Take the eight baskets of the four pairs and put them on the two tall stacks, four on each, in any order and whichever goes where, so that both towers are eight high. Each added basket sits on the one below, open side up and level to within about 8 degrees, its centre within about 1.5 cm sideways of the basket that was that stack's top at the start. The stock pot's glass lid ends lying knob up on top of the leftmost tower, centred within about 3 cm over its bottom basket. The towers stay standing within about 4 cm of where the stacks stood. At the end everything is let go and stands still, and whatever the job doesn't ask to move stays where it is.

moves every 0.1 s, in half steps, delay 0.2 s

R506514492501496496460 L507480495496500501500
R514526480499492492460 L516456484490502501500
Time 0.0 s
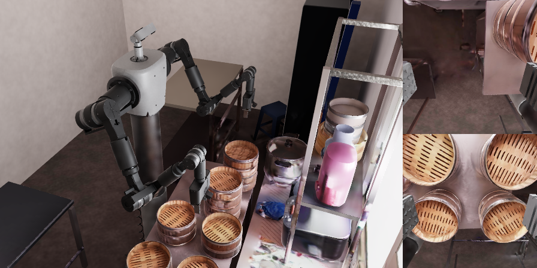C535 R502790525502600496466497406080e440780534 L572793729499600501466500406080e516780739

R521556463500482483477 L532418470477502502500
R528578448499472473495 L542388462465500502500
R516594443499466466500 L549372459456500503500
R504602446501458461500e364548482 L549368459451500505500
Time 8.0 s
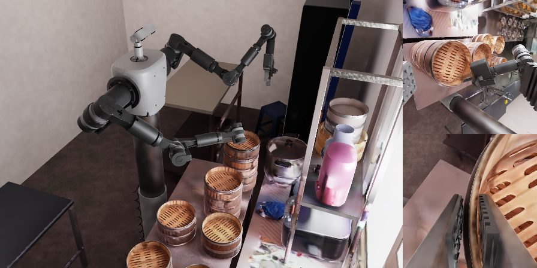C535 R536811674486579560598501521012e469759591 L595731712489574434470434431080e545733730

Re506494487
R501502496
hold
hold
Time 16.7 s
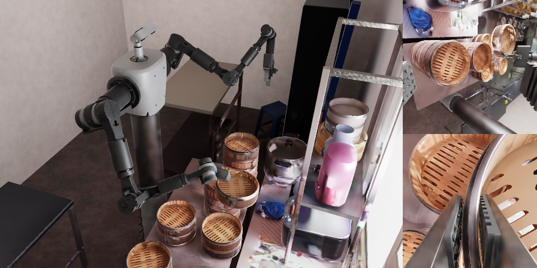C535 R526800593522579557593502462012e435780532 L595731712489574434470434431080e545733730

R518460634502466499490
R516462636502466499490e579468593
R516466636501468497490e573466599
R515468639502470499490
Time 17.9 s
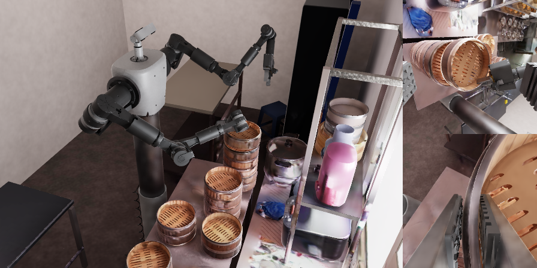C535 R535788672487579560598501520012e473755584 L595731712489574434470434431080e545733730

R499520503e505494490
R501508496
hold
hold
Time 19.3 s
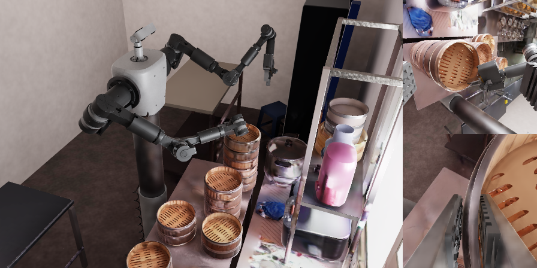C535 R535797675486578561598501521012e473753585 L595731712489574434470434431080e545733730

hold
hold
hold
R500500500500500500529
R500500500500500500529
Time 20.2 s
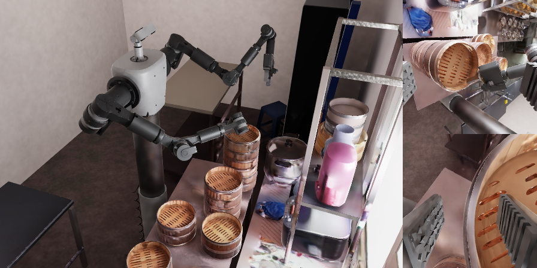C535 R535792675486578560598501522040e474752583 L595731712489574434470434431080e545733730

R492486416497512499500
R486514382497522499500
R484538366498526501500
R486544363500530500500
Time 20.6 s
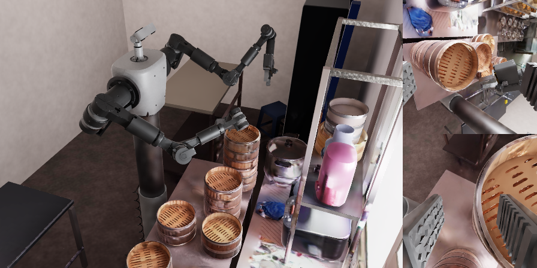C535 R533785661492578562599500513040e471756570 L595731712489574434470434431080e545733730

R486548363500534500500
R483554362498536501500
R482554364498538501500
R482554364498540501500e399556425
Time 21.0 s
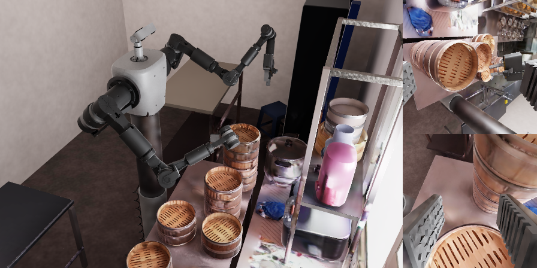C535 R530794633507578562599500488040e457769548 L595731712489574434470434431080e545733730

R482558364499540503500e397550437
R479558369501540502500
R477558368498538501500
R477558368499538503500
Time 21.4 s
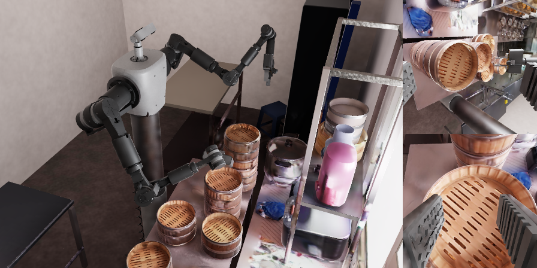C535 R528804605525578557591500459040e436779532 L595731712489574434470434431080e545733730

R471564375499536503500
R464570379499532503500
R448592414499528503500
R439610447499526503500
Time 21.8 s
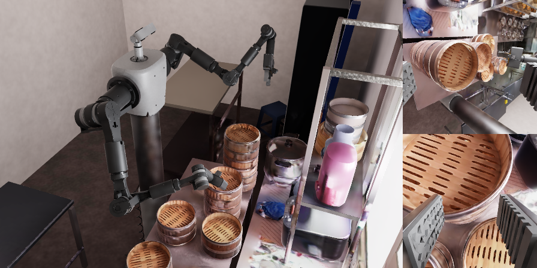C535 R524814582538578549579500439040e418783522 L595731712489574434470434431080e545733730

R443592484499516504500
R455566503499508504500
R479530505
R491510503
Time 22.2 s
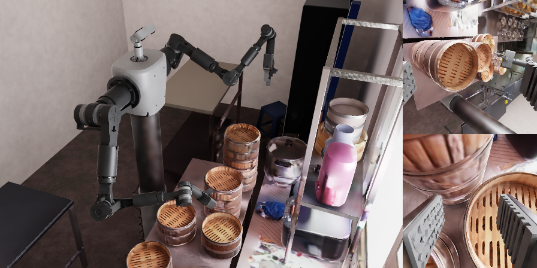C535 R514833573545579542568500427040e399787520 L595731712489574434470434431080e545733730

hold
hold
R503520501500502500495
R506542506501502497495
R505566509
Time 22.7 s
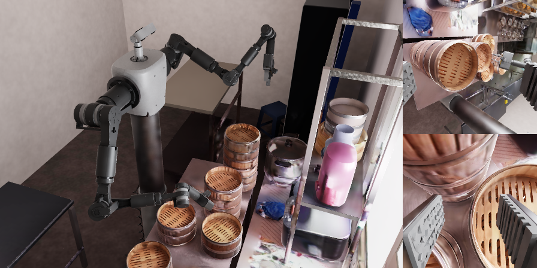C535 R513836572545579541567500426038e397788523 L595731712489574434470434431080e545733730

R501584508
R498580507
R498572505
R499552504
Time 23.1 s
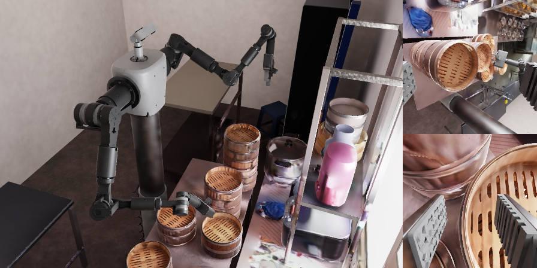C535 R514852573546579541567499426037e396791527 L595731712489574434470434431080e545733730

R498536505
R499518503
R498506501
hold
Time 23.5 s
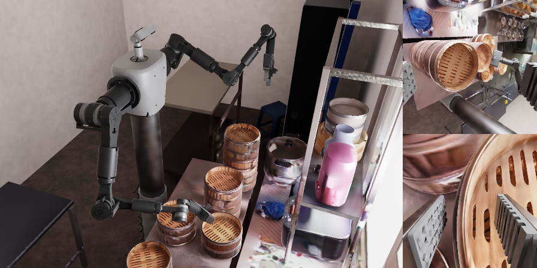C535 R514860573546579541567500426037e396792530 L595731712489574434470434431080e545733730

hold
hold
R500500500500500500464
R500500500500500500464
R500500500500500500482
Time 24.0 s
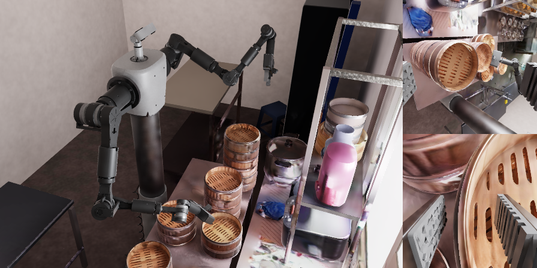C535 R514860573546579541567500426028e396792530 L595731712489574434470434431080e545733730

R500500500500500500488
R500500500500500500488
R500500500500500500488
R500482500
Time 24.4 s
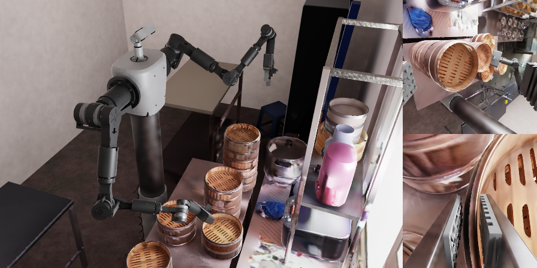C535 R514860574546579541567500426013e396792530 L595731712489574434470434431080e545733730

R500466500
R511436490500496500490
R521410480498492501490
R534390469497488497490
R540380464499486496490
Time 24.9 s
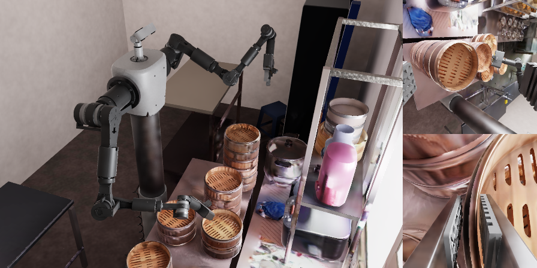C535 R514851574543579543568502427013e398790527 L595731712489574434470434431080e545733730

R544376468499484496490
R546374473499482496490
R544372497499480498490e581464484
R542374517499480498490e589466498
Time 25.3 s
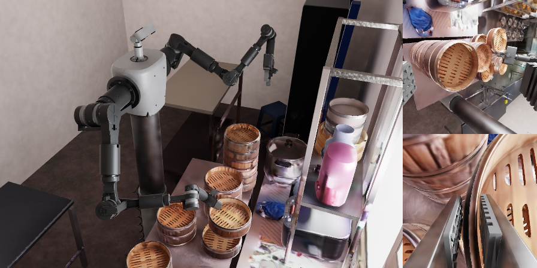C535 R522823568537579549578502437013e411782518 L595731712489574434470434431080e545733730

R538386554501480496490
R529400581499478496490
R521414601499474498490
R518424612501474497490
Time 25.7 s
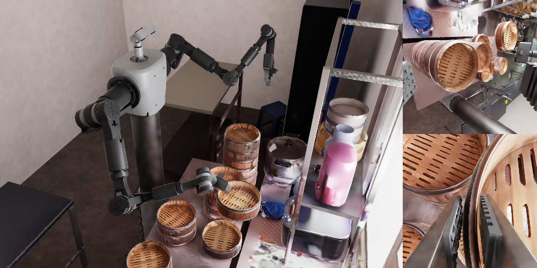C535 R528801577529580553586502450013e429775518 L595731712489574434470434431080e545733730

R516430617501474497490
R514434618499474498490
R513438621501474497490
R512440623501474497490e577476585
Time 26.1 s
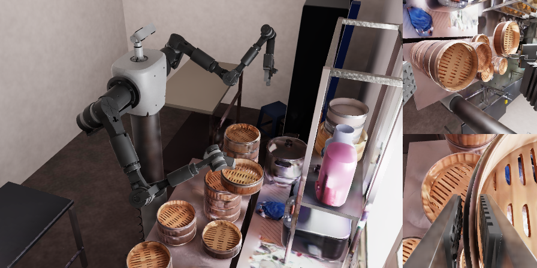C535 R530787600519580557594501467013e446770529 L595731712489574434470434431080e545733730

R509446626499476498490e573474593
R508448631502476499490
R508460631502476499490
R511468632502476499490
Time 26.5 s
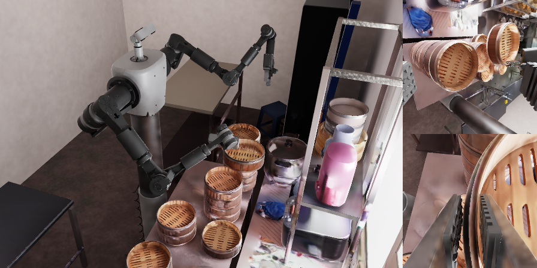C535 R532776626508579560599501485013e462764546 L595731712489574434470434431080e545733730

R507474635502478499490
R505478634500480500490
R504484632500482500490
R505486634502484499490
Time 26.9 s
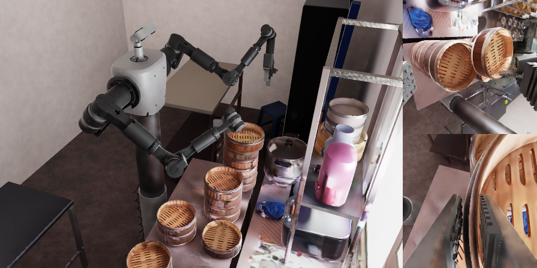C535 R534773650500579561600501499013e471756563 L595731712489574434470434431080e545733730

R501496610502486499490
R499504587500490500490
R499520545
R498530513
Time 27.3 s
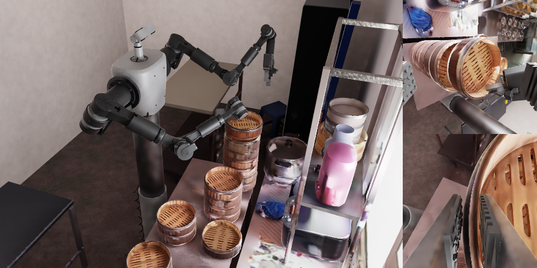C535 R535772674494579561600501510013e476749581 L595731712489574434470434431080e545733730

R501520502e500500487
R498506501e504494486
hold
hold
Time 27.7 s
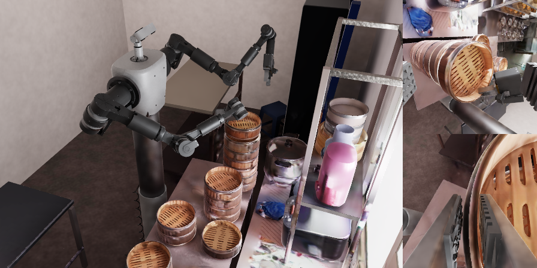C535 R535776678492579561599501511013e477748584 L595731712489574434470434431080e545733730

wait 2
R502508493
R502516487
R501520491
R501522496
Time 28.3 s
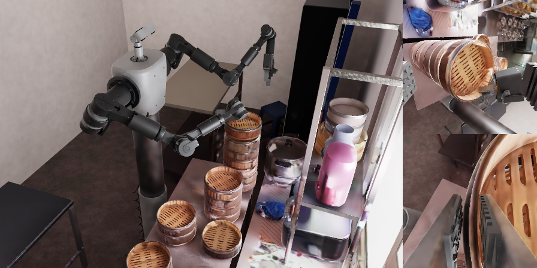C535 R535776678493579561599501511013e477747583 L595731712489574434470434431080e545733730

R499520498e501500485
R498516501e502496482
R501510496
hold
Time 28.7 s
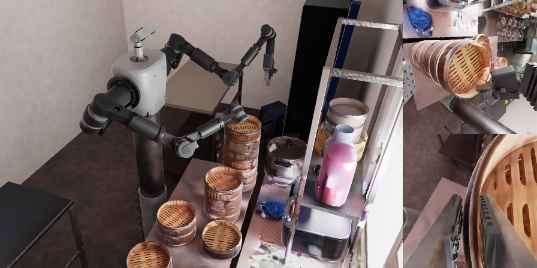C535 R535781677492579561599501511013e476749581 L595731712489574434470434431080e545733730

hold
hold
R500500500500500500528
R500500500500500500528
